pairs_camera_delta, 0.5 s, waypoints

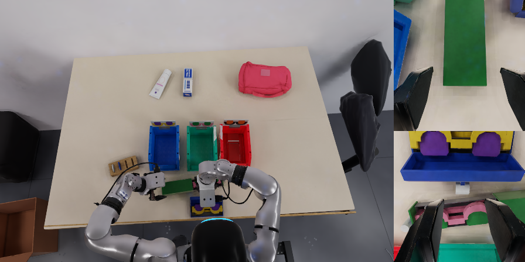R 34 217 958, 1 57 82, -100 4 -1, 39. L -126 214 982, 64 24 73, 14 90 -41, 65. Camera 1035, 0 -41 -91

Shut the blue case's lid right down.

R: position x=+0 y=+8 z=+13 rotation rx=+0.2 ry=+0.1 rz=+0.2 grip=-12 | L: position x=+0 y=+0 z=+0 rotation rx=+0.1 ry=+0.0 rz=+0.0 grip=+2
